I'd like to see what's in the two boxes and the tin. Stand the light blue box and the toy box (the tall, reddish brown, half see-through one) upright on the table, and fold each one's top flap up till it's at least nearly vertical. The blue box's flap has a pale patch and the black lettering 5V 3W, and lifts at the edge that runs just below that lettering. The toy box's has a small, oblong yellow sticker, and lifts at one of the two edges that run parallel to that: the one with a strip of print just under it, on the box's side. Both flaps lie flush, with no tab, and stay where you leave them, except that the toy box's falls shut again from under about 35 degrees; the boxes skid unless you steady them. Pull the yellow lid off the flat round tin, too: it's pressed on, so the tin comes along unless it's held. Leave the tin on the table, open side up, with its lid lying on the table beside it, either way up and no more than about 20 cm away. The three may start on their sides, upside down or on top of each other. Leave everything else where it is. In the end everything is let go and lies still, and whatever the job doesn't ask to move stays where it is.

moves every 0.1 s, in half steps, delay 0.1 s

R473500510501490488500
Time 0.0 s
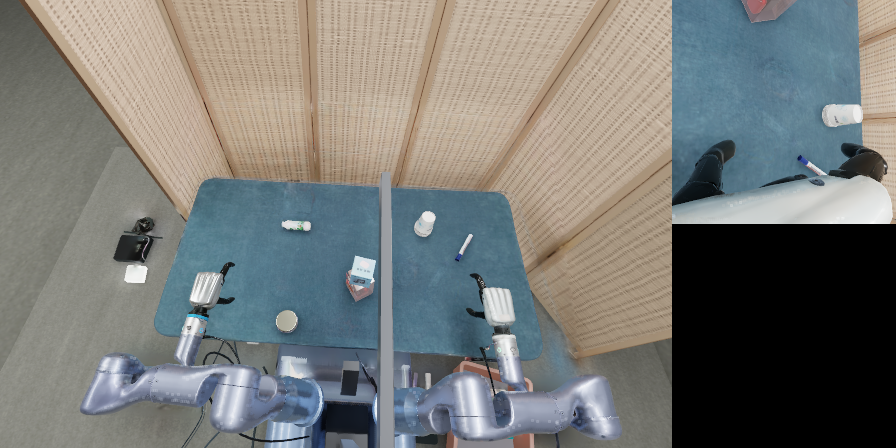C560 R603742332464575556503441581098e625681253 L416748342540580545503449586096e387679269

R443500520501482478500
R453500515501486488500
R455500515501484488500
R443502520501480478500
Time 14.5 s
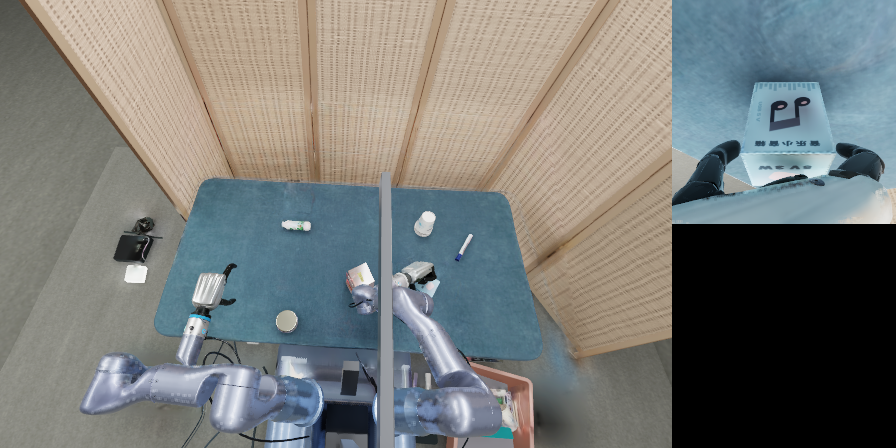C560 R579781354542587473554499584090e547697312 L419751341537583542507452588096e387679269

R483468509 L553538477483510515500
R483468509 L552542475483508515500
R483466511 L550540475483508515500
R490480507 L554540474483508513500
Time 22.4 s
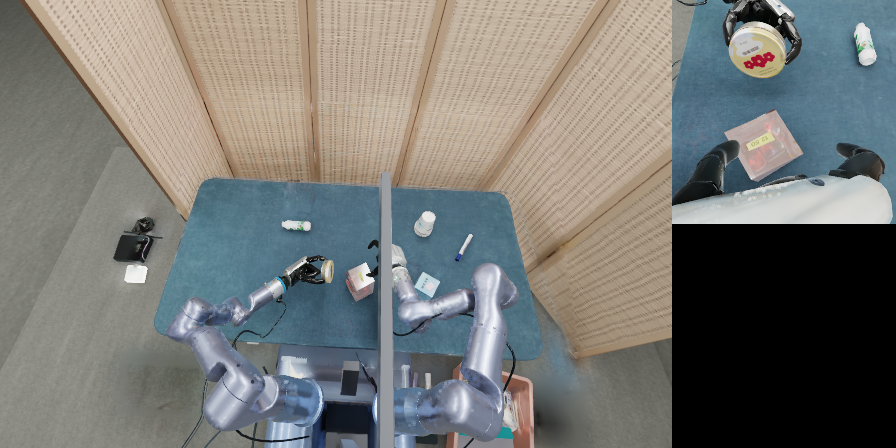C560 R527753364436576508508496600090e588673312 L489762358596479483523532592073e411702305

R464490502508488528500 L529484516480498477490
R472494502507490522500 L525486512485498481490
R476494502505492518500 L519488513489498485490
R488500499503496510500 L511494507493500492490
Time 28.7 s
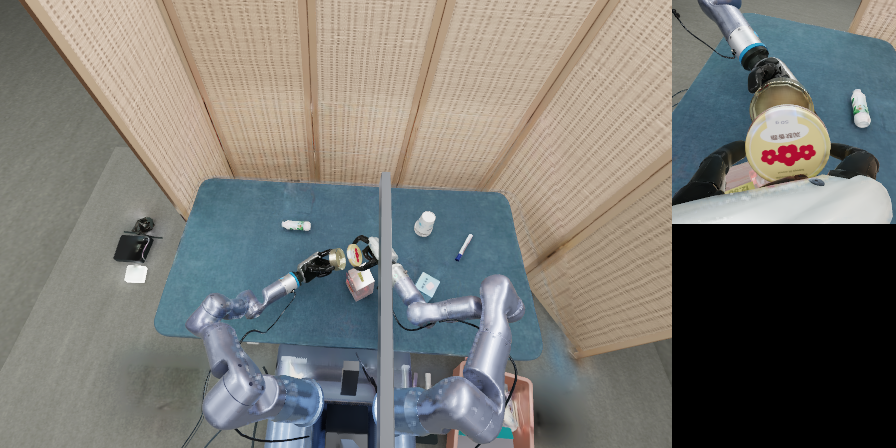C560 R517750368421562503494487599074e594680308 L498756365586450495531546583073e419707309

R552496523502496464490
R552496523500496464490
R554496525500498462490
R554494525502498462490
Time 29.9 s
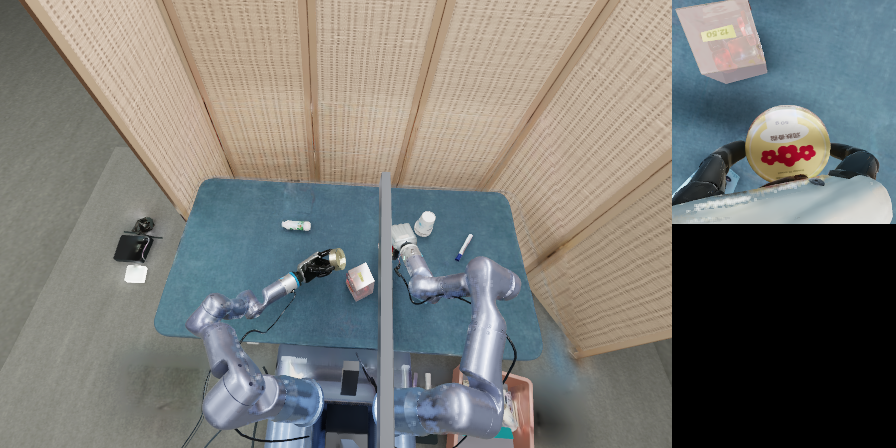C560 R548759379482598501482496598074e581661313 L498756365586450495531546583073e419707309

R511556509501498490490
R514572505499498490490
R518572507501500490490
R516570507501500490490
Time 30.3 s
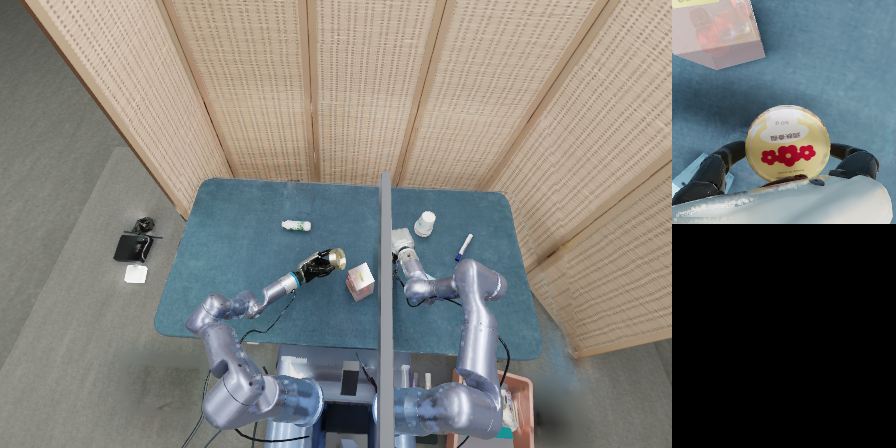C560 R550770381489599501481497598074e578670315 L498756365586450495531546583073e419707309

R514572505499500490490
R508542503499500492490
R508538501500500494490
R509542507502500494490
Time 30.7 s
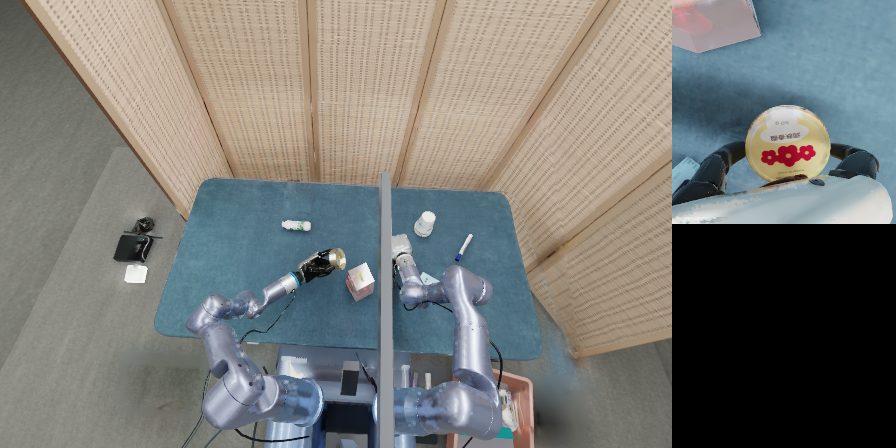C560 R552782382495600501481498598074e576681315 L498756365586450495531546583073e419707309

R510546501500498494490
R506538502500498494490
R506530504
R504520502
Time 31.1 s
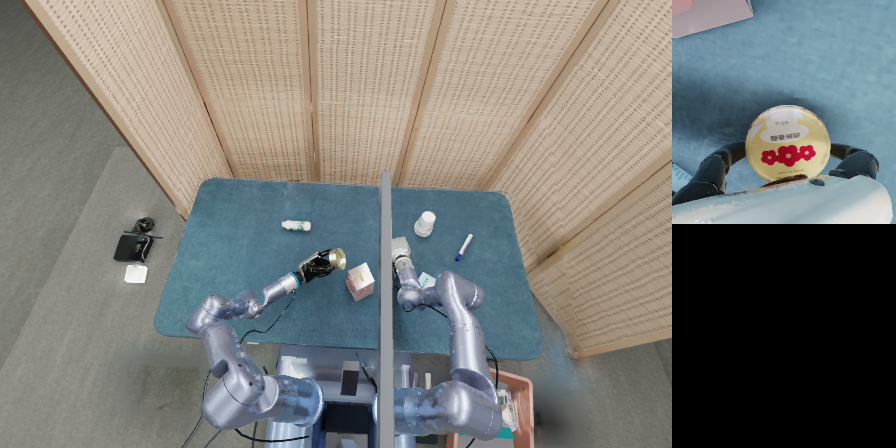C560 R554790382498600501480499598074e574688315 L498756365586450495531546583073e419707309

R504514500
R502514502
R500516500
R500516500
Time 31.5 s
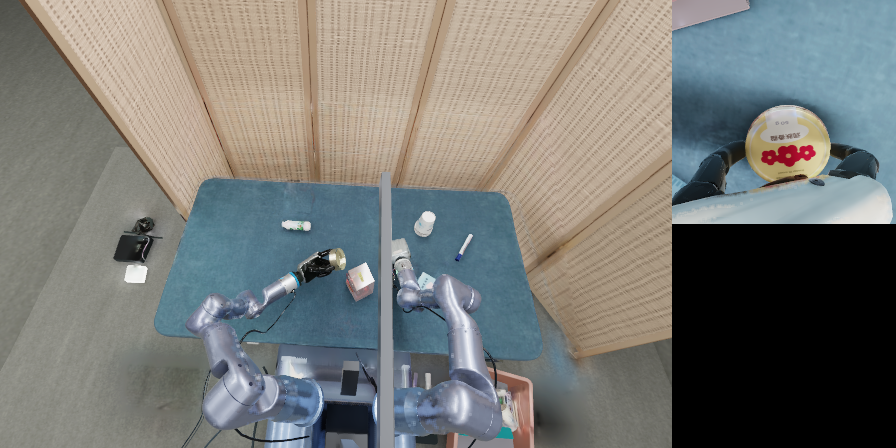C560 R555793383499600501480499598074e573692314 L498756365586450495531546583073e419707309

R500516500500500498490
R500514500
R502508500
hold
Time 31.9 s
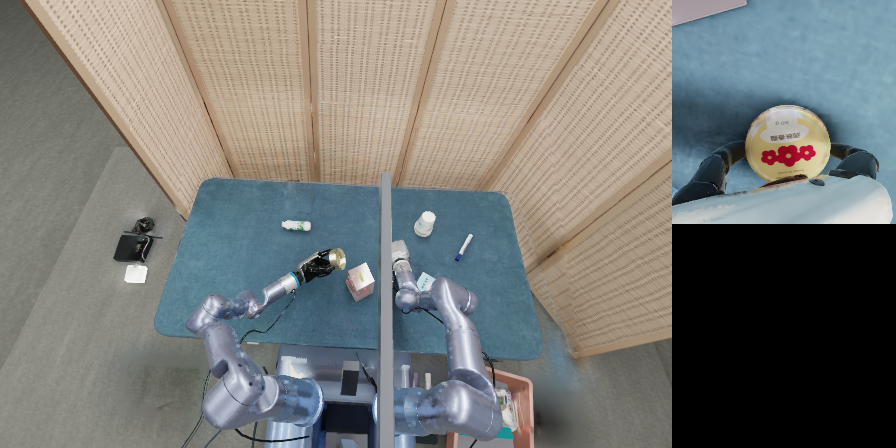C560 R554796382499600501480499598074e572695313 L498756365586450495531546583073e419707309

hold
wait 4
R500506500
R500512500
R500512500
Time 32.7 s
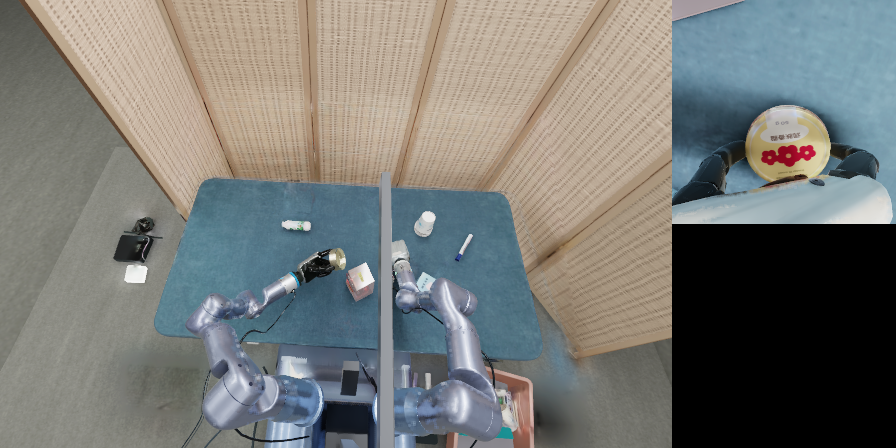C560 R555796382499600501480499598074e572695313 L498756365586450495531546583073e419707309

R500500500
R500500500
hold
hold
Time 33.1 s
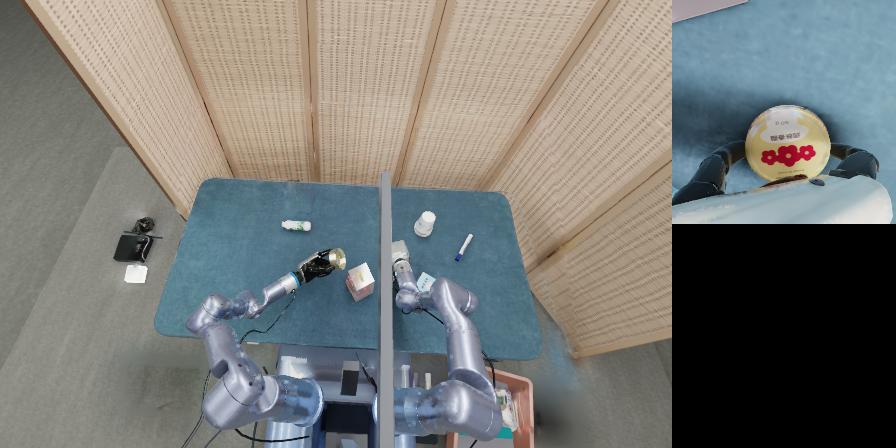C560 R555796382500600501480499598074e573695313 L498756365586450495531546583073e419707309

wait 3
R500502500
R500504500
R498504500
R500500500
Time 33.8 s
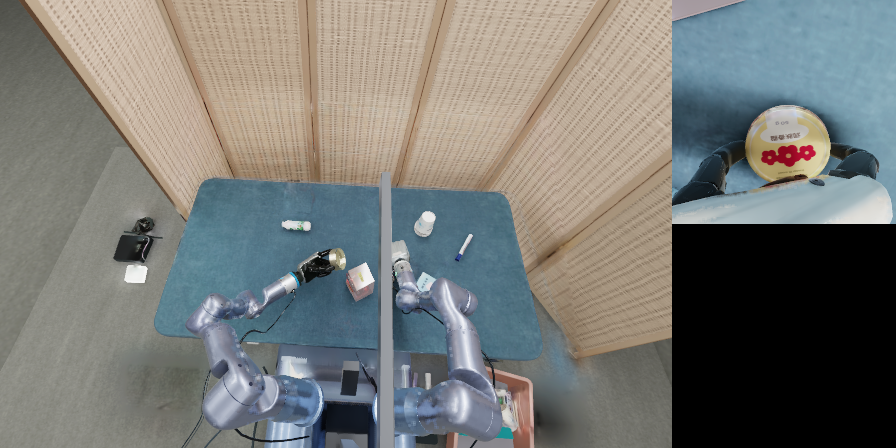C560 R555796383500600501480499598074e573695313 L498756365586450495531546583073e419707309

R500500500
hold
hold
R500498500500500500528
R500498500500500500528
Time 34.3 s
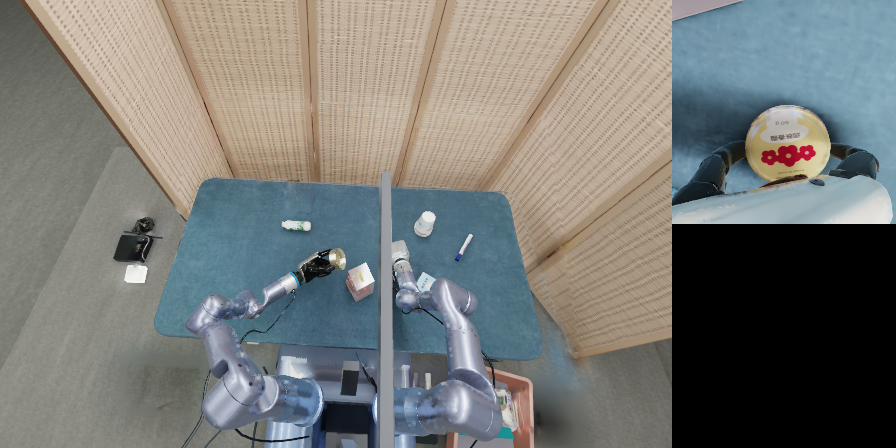C560 R555796383500600501480499598075e573695313 L498756365586450495531546583073e419707309

R500498500500500500515
R500498500500500500506
hold
hold
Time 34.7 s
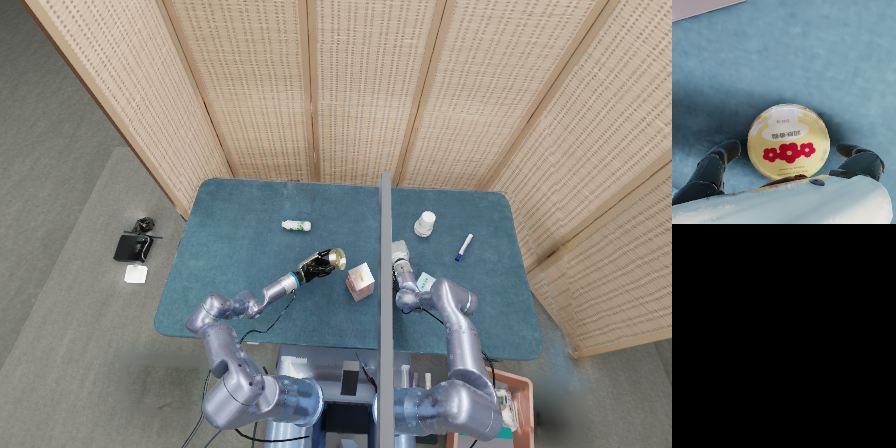C560 R555796382499600501480499598089e573694313 L498756365586450495531546583073e419707309

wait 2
R500466500
R500432500
R486424501503502510500
R469434492501502520500
R455446483500500530500
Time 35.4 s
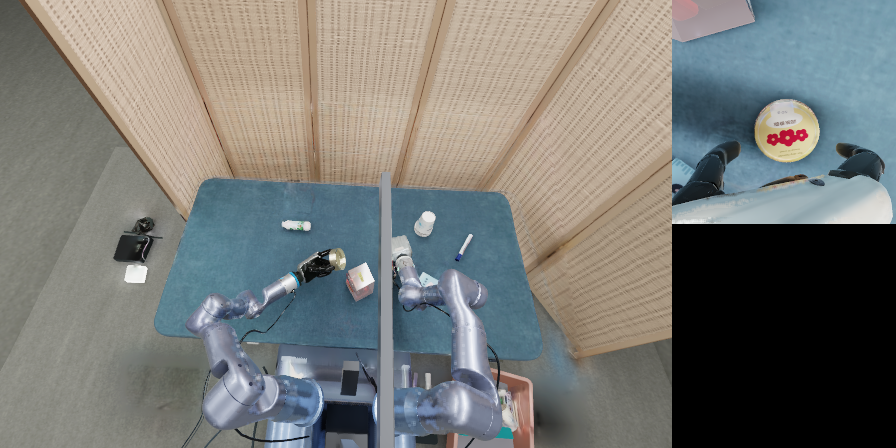C560 R553785382495600501481498598090e576685315 L498756365586450495531546583073e419707309

R449450481500502536500
R450456477500502536500
R448456477500502536500
R449456479500504536500
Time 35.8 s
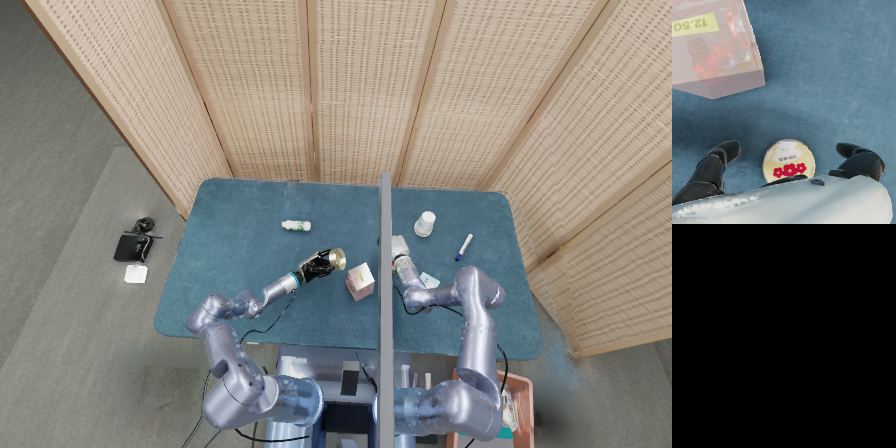C560 R542774377470595501483493598090e583679313 L498756365586450495531546583073e419707309

R449456479500504536500
R449456479500502538500
R449456479500502538500
R451456479500502536500
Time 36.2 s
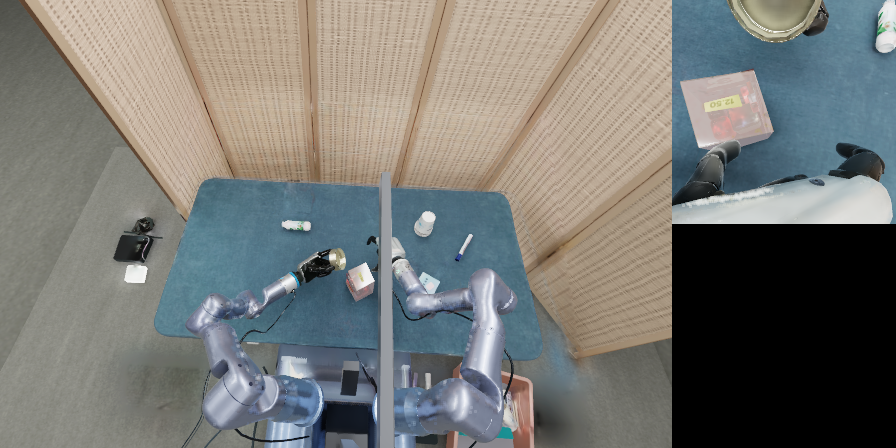C560 R530765373445583502487489599090e589680311 L498756365586450495531546583073e419707309

R448454477500502536500
R448456477500504536500
R446458477498504538500
R444458478498502538500
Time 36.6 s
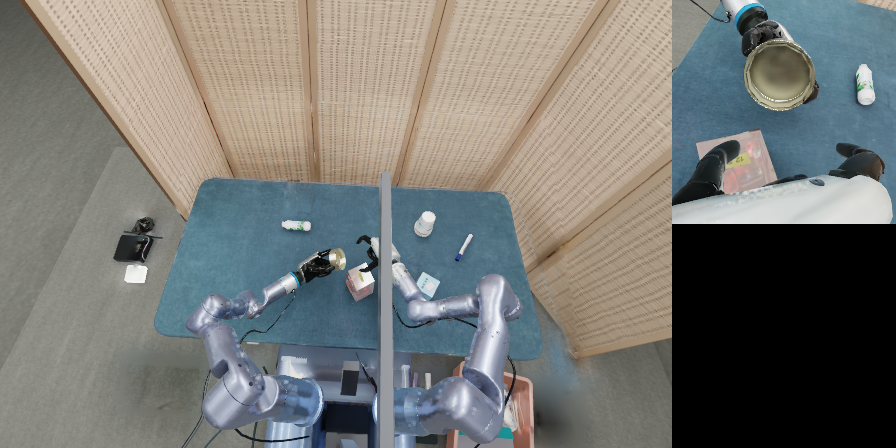C560 R519755369425566503492486599090e593683308 L498756365586450495531546583073e419707309

R446458477500502536500
R469476486499502522500
R492494495500500506500
hold
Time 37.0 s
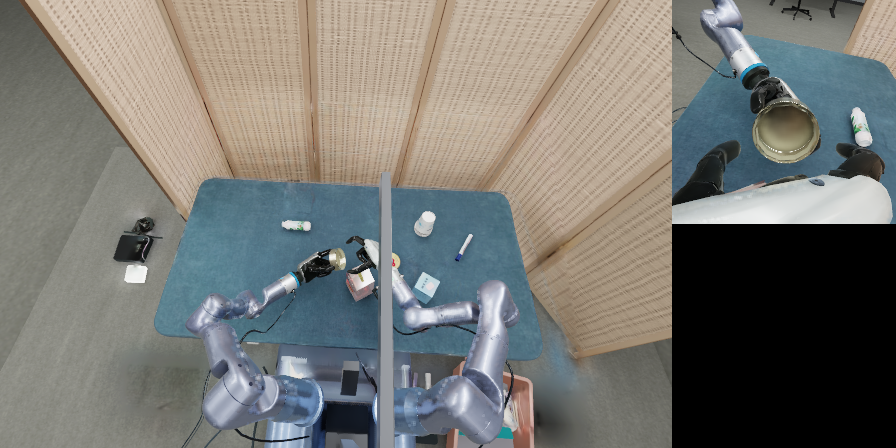C560 R511749365413550504496485599090e595689306 L498756365586450495531546583073e419707309

hold
hold
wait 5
R488508499
R478512497
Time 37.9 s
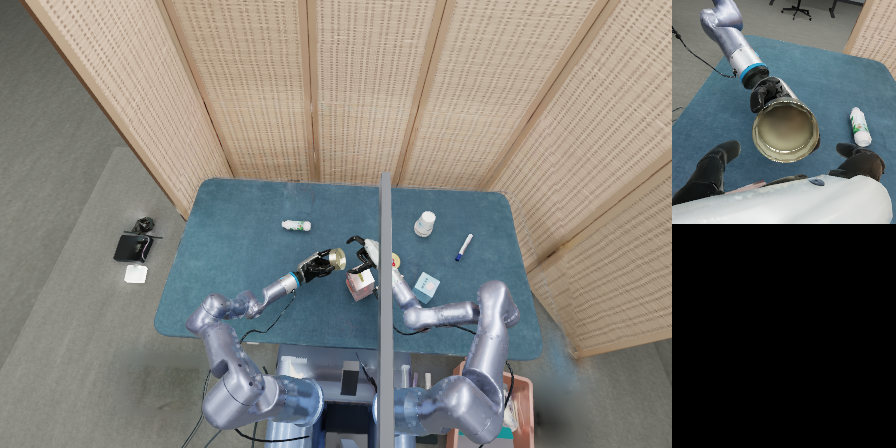C560 R511749365413550504496485599090e594689306 L498756365586450495531546583073e419707309

R474512496
R478508499
R488502501
R488500501
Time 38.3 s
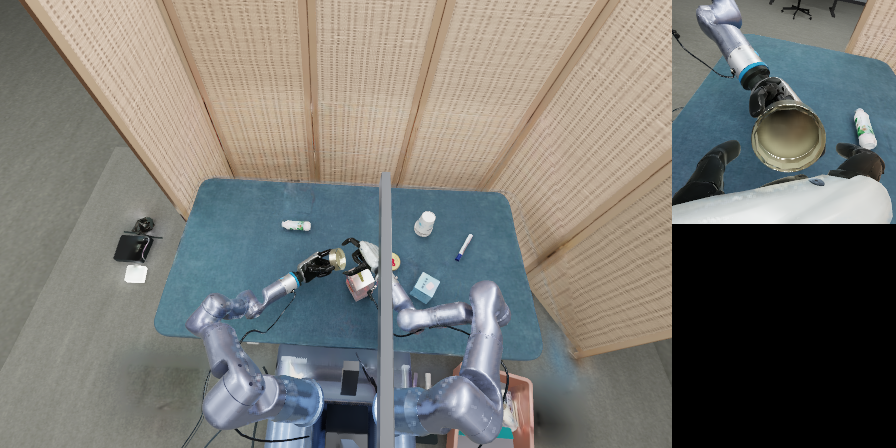C560 R507752365414550504496485599090e591692307 L498756365586450495531546583073e419707309

R488504501
R484506501
R484504501
R486502501
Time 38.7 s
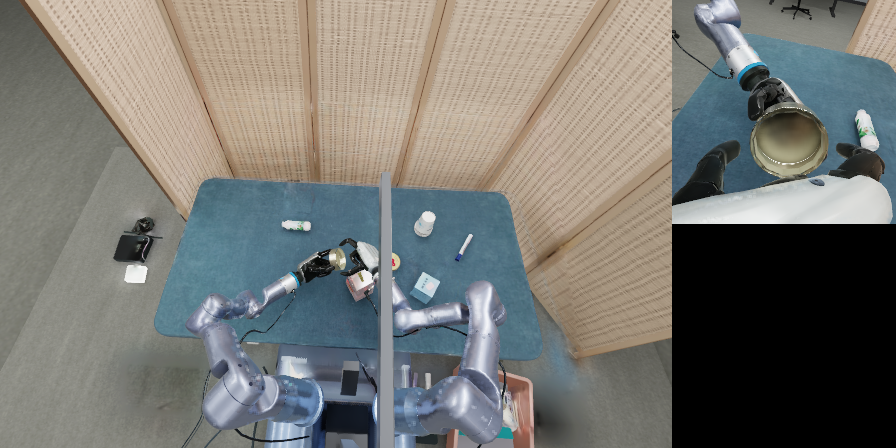C560 R505753365414550504496485599090e589694308 L498756365586450495531546583073e419707309

R492500501498500500460
R496500502498500500460
R496498500500498500484
R496498498500498500491
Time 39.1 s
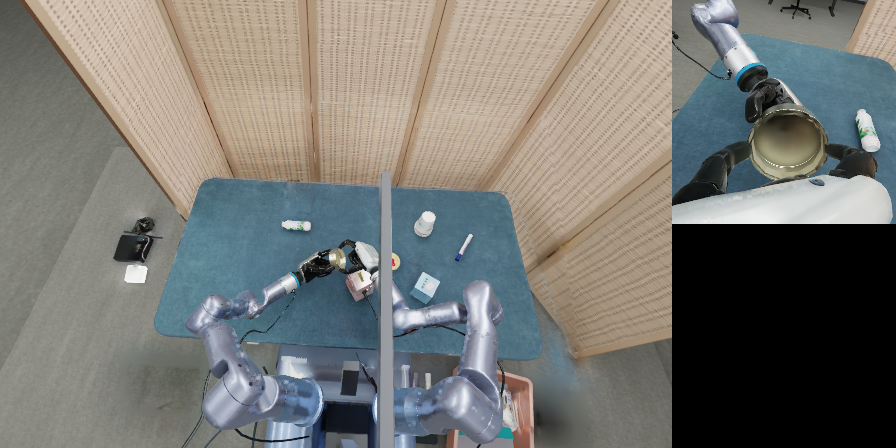C560 R504753365414550504496486599068e588694308 L498756365586450496531546583074e419707309

R496498498500498500491
R496498498500498500491
R496498498
R496498498
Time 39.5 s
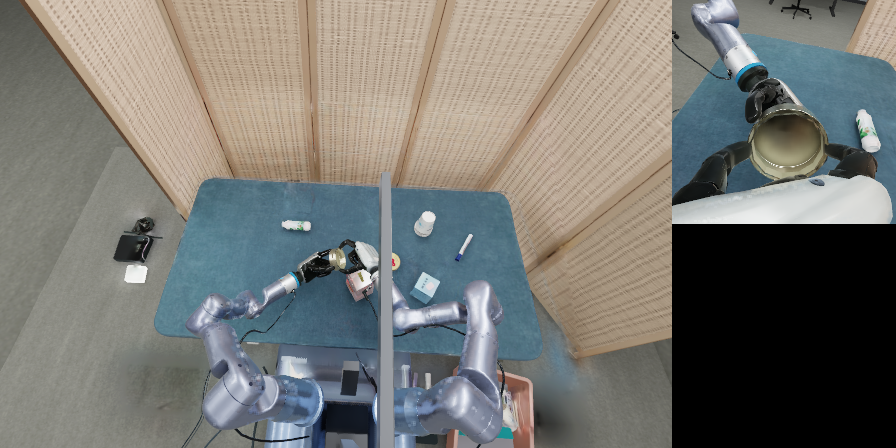C560 R504753365414550504496486599068e588694308 L498756366586450496531546583074e419707309

R496498498
R496498498
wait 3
L502502500500500500529
L502502500500500500529
L502502500500500500514
R506502504 L500500500500500500505
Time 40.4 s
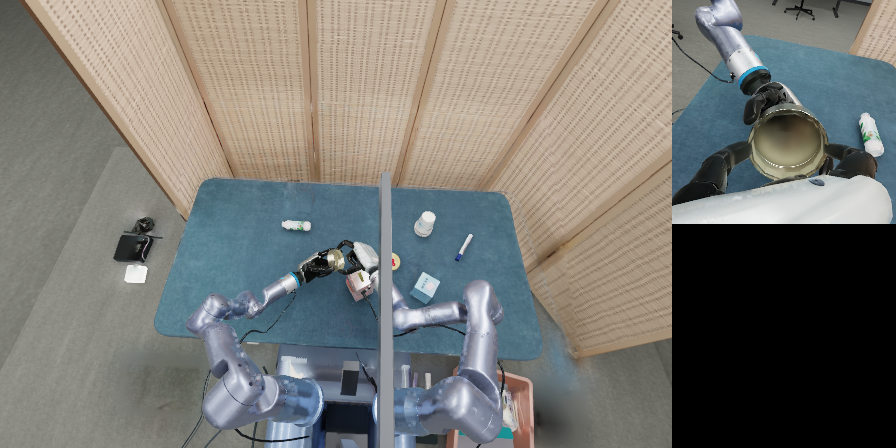C560 R502753365413550502494486599068e588694308 L498756365586450495531546583088e419707309

R506502504
R506502504
R506502504
R504502502
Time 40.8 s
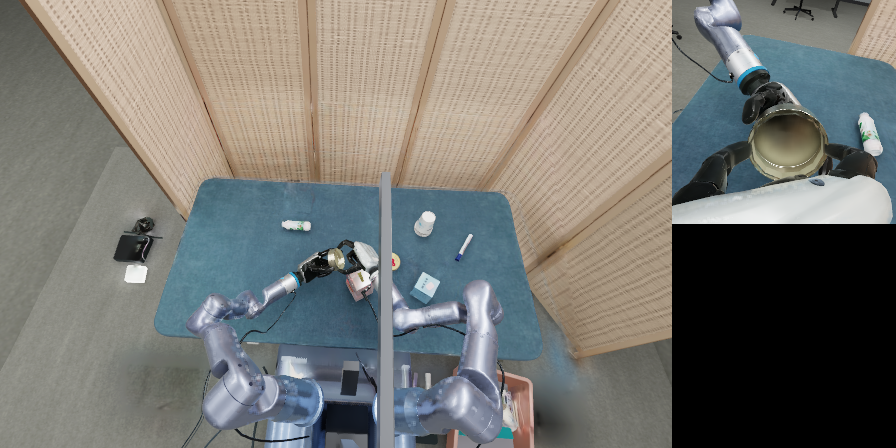C560 R503753365413550503495486599068e588694308 L498756365586450495531546583089e420707309

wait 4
L472516502
L446530504
L458528499
R529500508499502488490 L463514492505502508500
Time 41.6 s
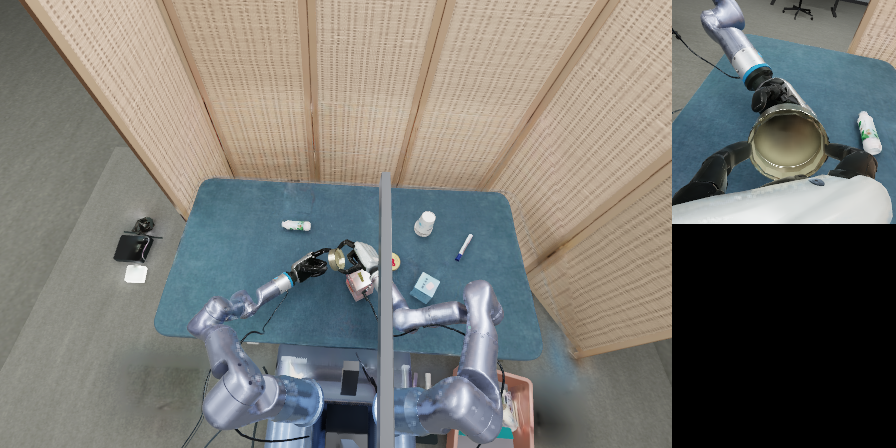C560 R503753365413550503495486599068e589693308 L491759367586449496531546583089e420709307

R557500516499504478490 L449506491507504512500
R557494518499504478490 L440506498507502514500
R555496514497502478490 L438498496509502517500
R559496516496502476490 L431492492512504523500
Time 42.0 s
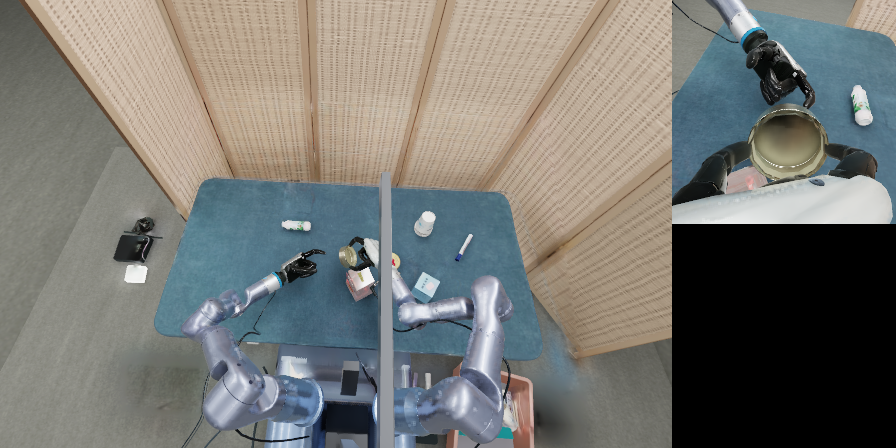C560 R514753368421562505497488599068e591686309 L482760365590457492529544585090e416707306

R557496516499502478490 L432490496511504521500
R555496516498502476490 L433490494511504521500
R559498516496502474490 L431492490512506523500
R553494517497502478490 L433490494509504519500
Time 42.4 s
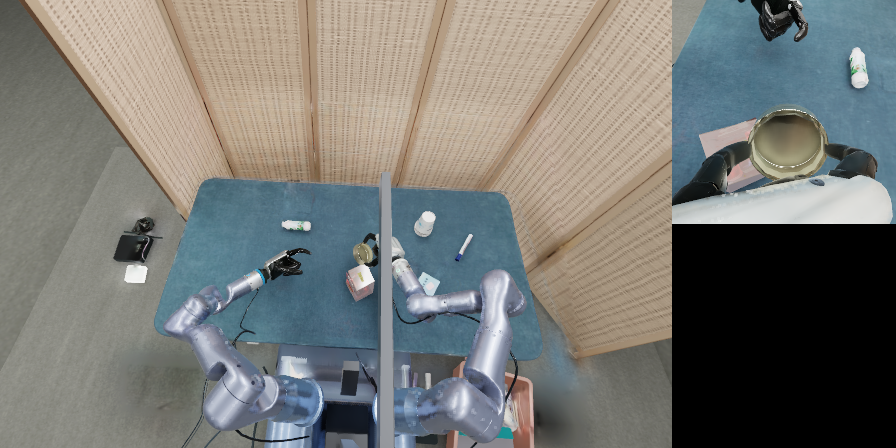C560 R527754372434575505498491600068e593675309 L469758364595472486525541587090e410699306

R555496514497502478490 L435490494511504521500
R559498516496502474490 L429492491512504523500
R555498516499502478490 L433492492511504521500
R555496518499502478490 L435492492511504521500
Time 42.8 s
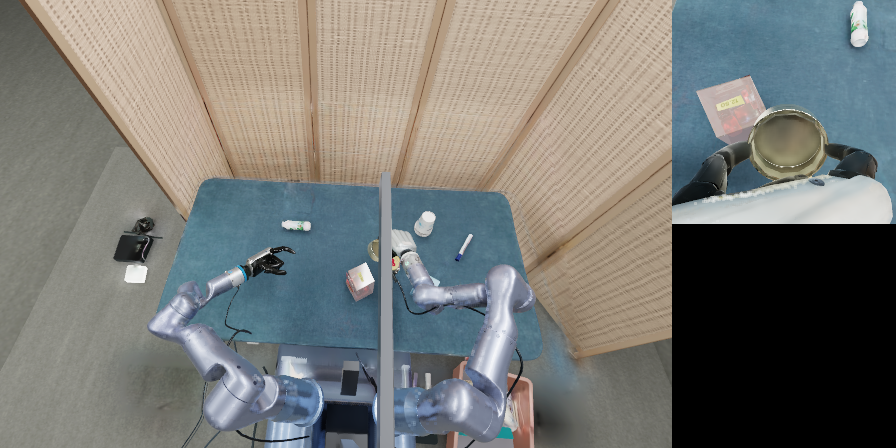C560 R539753375447585505499494600068e592666309 L456756363598488481522538590090e405692304

R563498518496504474490 L431488492512504523500
R555494518499504478490 L433490494509504521500
R553500519499502478490 L433490492511504521500
R557506516496502476490 L431492490512504523500
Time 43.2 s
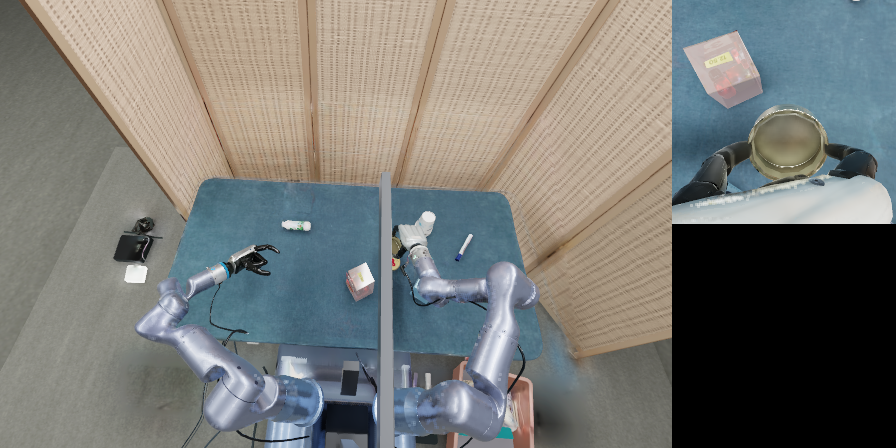C560 R552754378462593504501495600068e591661308 L443754362597505478519533592090e402686302

R551504517499504480490 L433492492509504521500
R545516515499502482490 L435490492511504521500
R545530515497502480490 L431492488512506523500
R539534509497502484490 L435492492509504519500
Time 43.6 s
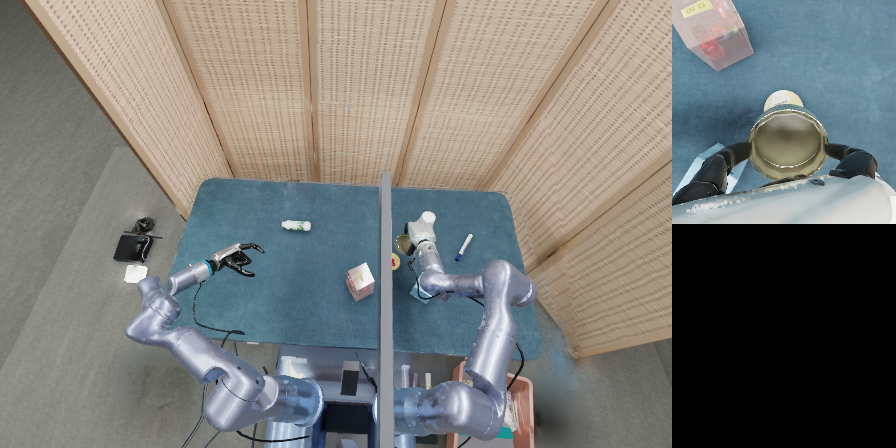C560 R563756382477597504503497600068e588660309 L430752361595522476518528594090e399683300

R529544508499500488490 L466496494505502510500
R529558508497500486490 L492500495
R528562506497502488490 L498502494
R524560506499502490490 L498502496
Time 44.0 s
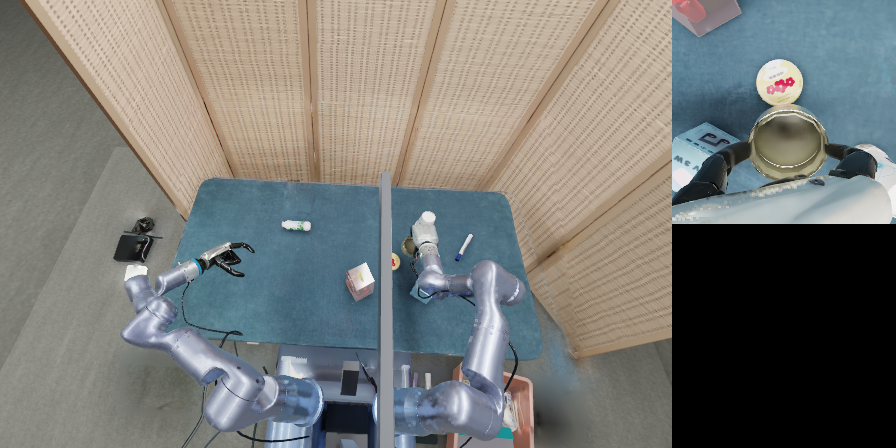C560 R570766384487599503504498600068e586667312 L424751360593528476517526595090e398682299

R528566506497502488490 L498502496
R526566506497500488490 L498502496
R522560505497500490490
R518552503497500492490
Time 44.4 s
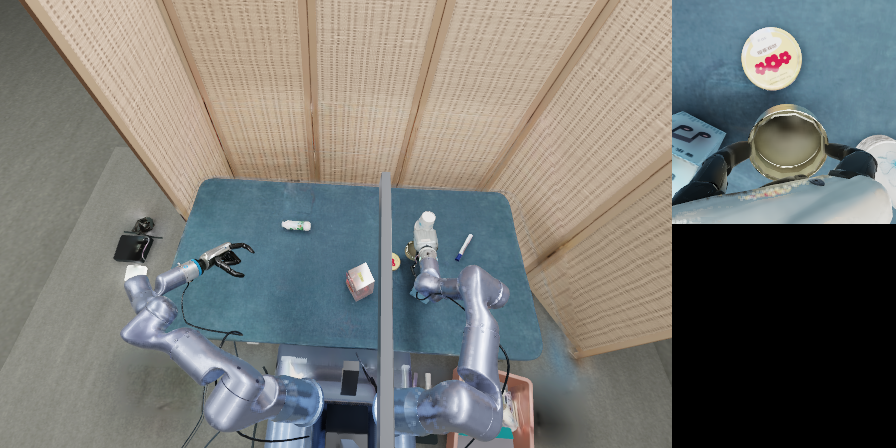C560 R576778386495600502505498600068e583678313 L424751360593528476517526595090e398682299

R512540503500500494490
R510532501
R508528499498500496490
R506520500
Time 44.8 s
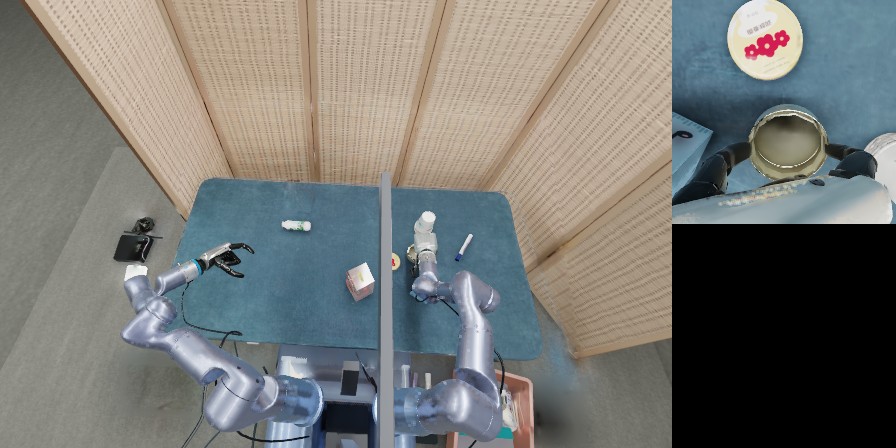C560 R579786387499600502505498600068e582686313 L424751360593528476517526595090e398682299

R500516500
R498516500
R498518498
R498516498
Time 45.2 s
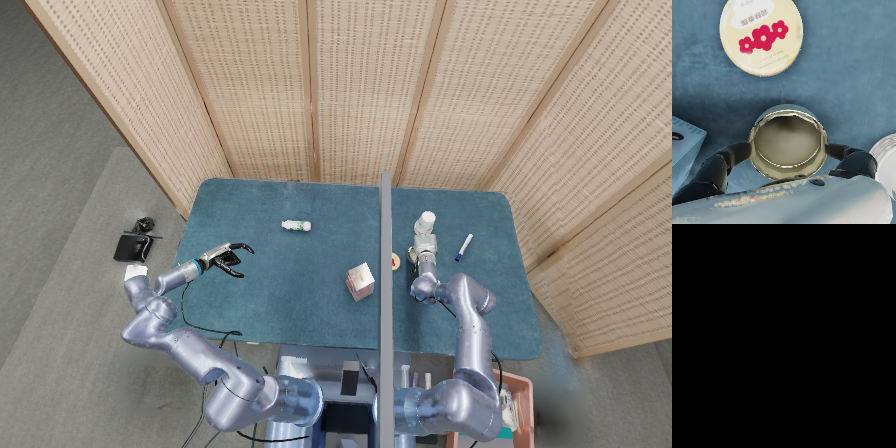C560 R580789387500600501506499600068e581689313 L424751360593528475517526595090e398682299

R500516498
R498514498
R498508498
R498504498
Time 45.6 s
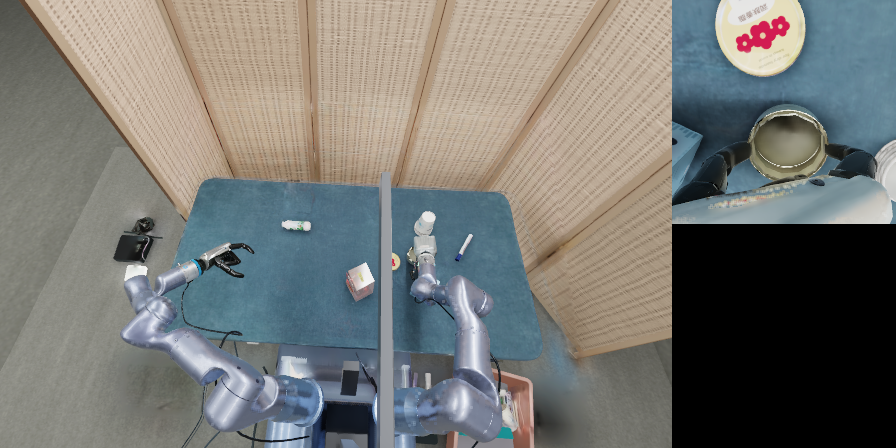C560 R580791387500600501506499600068e580692312 L424751360593528475517526595090e398682299

R498502500
hold
hold
R496502498
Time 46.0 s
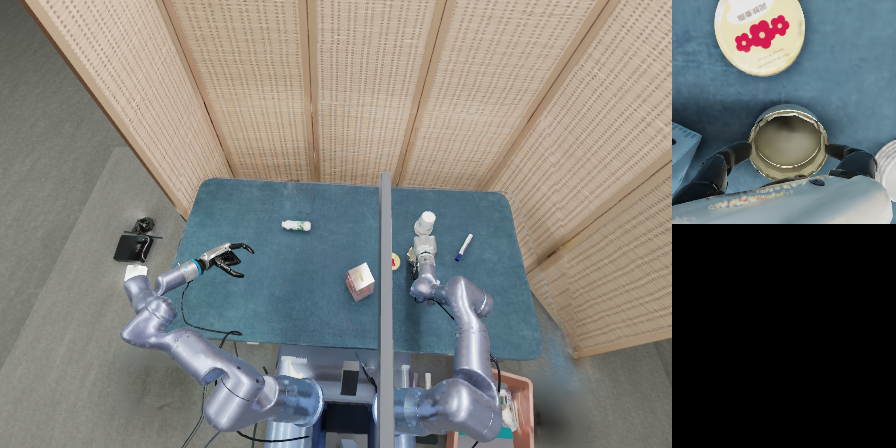C560 R580792387500600501506499600068e580692312 L424751360593528475517526595090e398682299

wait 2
R498502500
R498504500
R500504500
R502504500
R502504500
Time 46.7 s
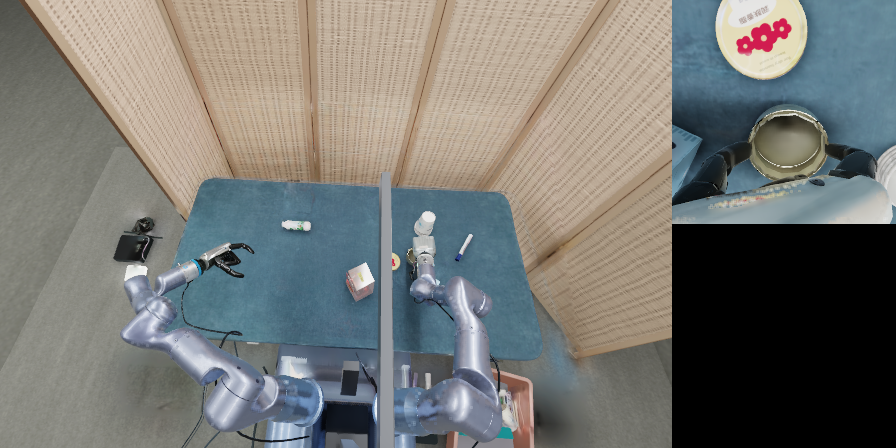C560 R580792387500600501505499600068e580692312 L424751360593528475517526595090e398682299

R502504500
R502506500
R500500500
R500500500
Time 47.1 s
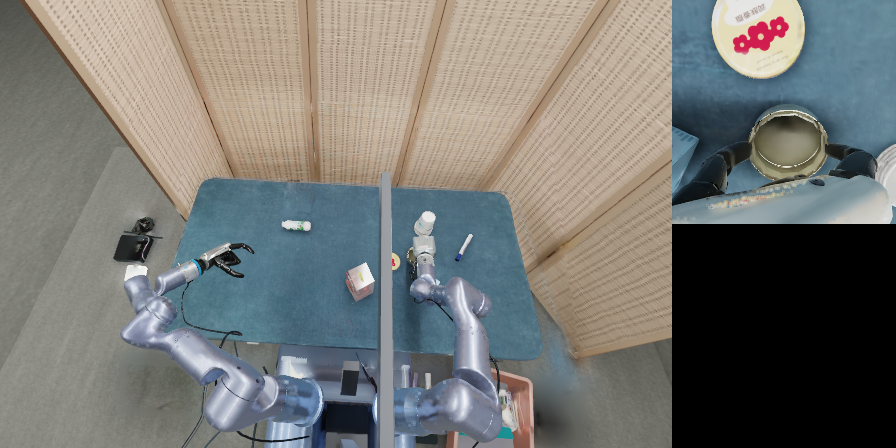C560 R580793387500600501505499600068e580693312 L424751360593528475517526595090e398682299

hold
hold
R500500500500500500535
R500500500500500500535
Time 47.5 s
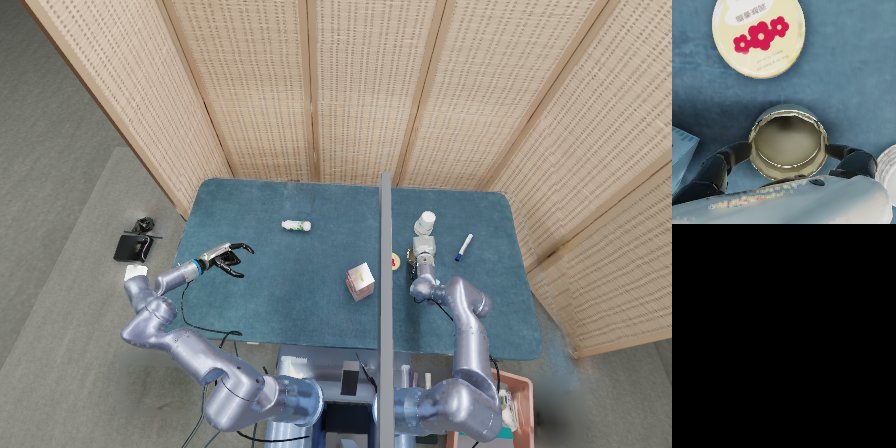C560 R580793387500600501505499600070e580693312 L424751360593528475517526595090e398682299

R500500500500500500518
R500500500500500500505
hold
hold
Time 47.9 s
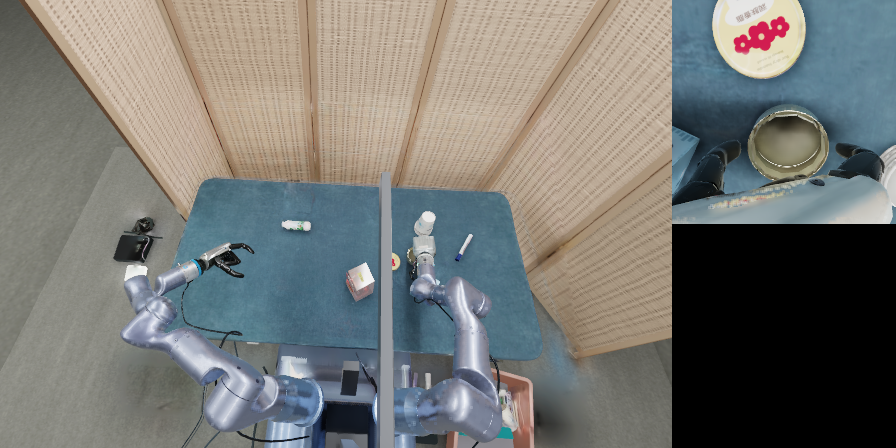C560 R580793387500600501505499600089e580692312 L424751360593528475517526595090e398682299

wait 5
R498470500
R496440498
R473438492504492500500
R453456479502486500500
R452476475498488500500
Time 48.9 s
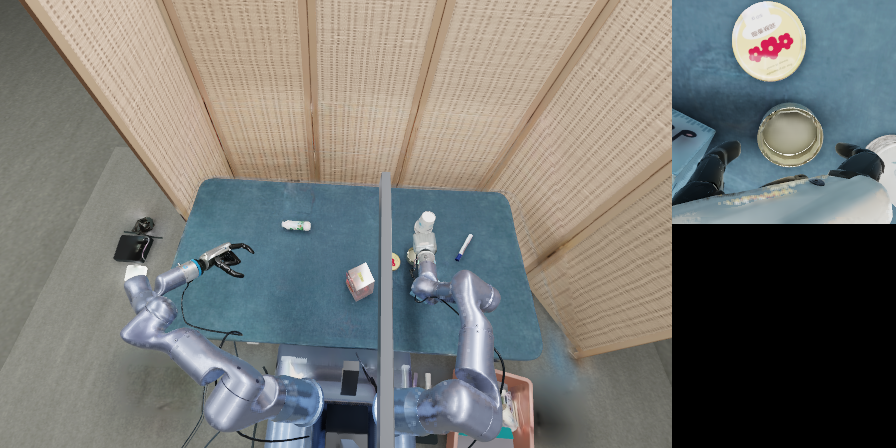C560 R576784385500600501502499600089e582684313 L424751360593528475517526595090e398682299

R455476479500490500500
R446476475502486500500
R442478474502486500500
R444476474500486500500
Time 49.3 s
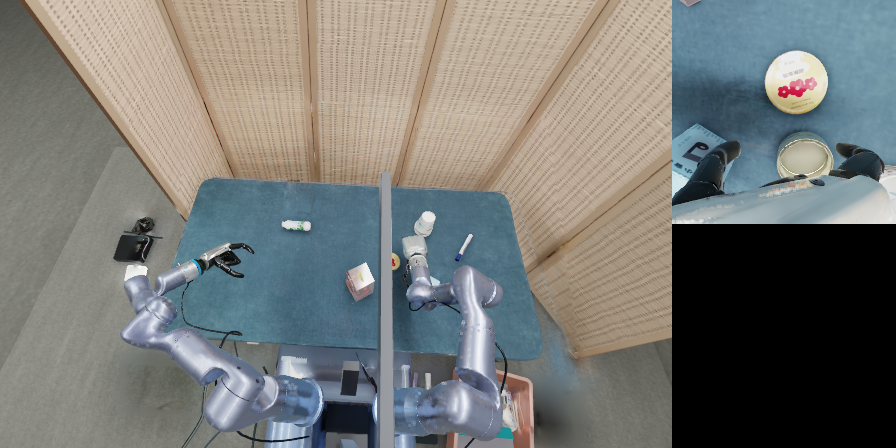C560 R566779379500600501493499600089e581679314 L424751360593528475517526595090e398682299

R440476472500484500500
R444476476500486500500
R442476474500486500500
R440474474502486500500
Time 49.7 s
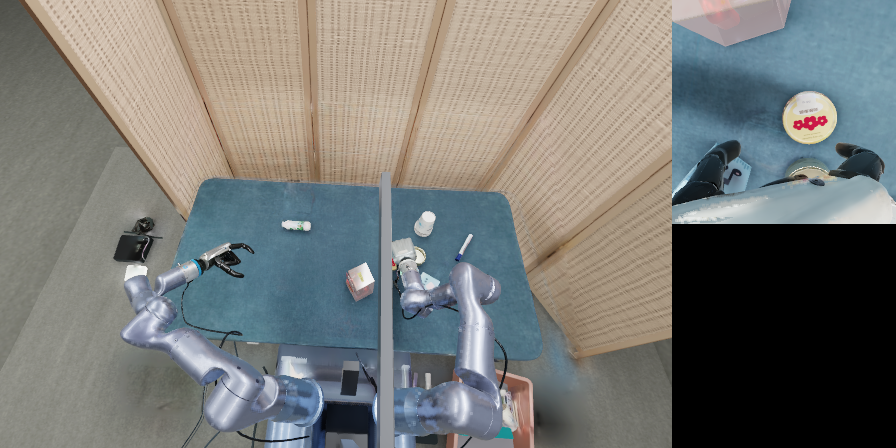C560 R554775374500600500482500598089e578675315 L424751360593528475517526595090e398682299

R442478474502486500500
R444478474500486500500
R440476472500484500500
R442476474500486500500
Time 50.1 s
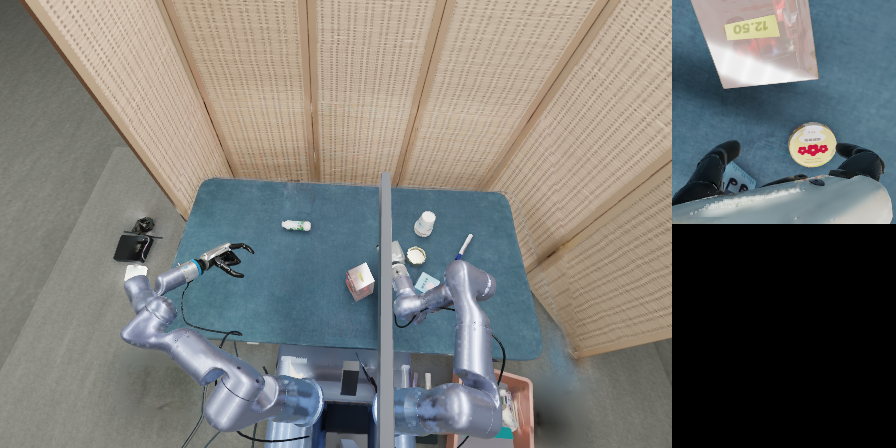C560 R543771368500600501472500596089e574672316 L424751360593528475517526595090e398682299

R444478474500486500500
R444476474500486500500
R446478475502486500500
R467486486502492500500
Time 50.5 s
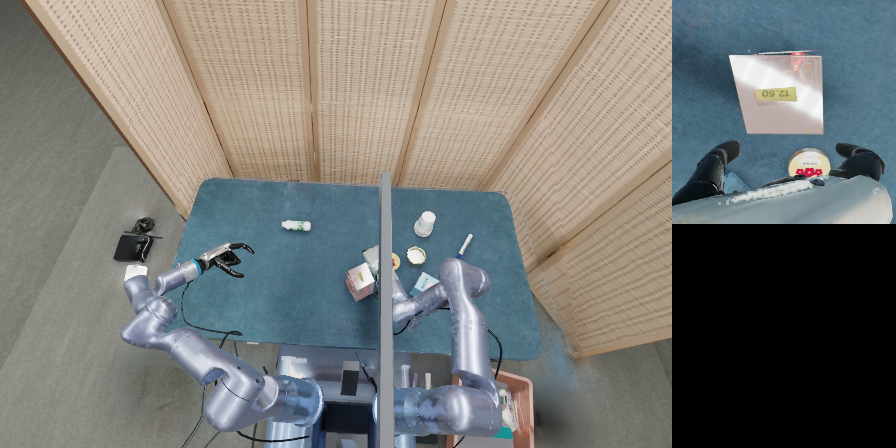C560 R531766362501600501463500593089e570669317 L424751360593528475517526595090e398682299

R473490486500494500500
R473490486500494500500
R469488486500492500500
R477492489
